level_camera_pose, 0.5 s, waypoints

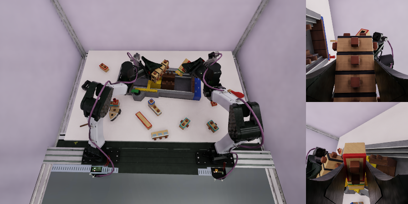R 175 719 626, -42 11 90, 61 77 19, 31. L 23 734 619, 85 -1 53, 4 -100 -8, 63. Camera 935, -1 88 48, 100 2 0
R544680406458511590561577519031 L506683405585499553504400492063

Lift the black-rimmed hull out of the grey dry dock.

R529682391436500577522596518000 L505682406582497557503401490022
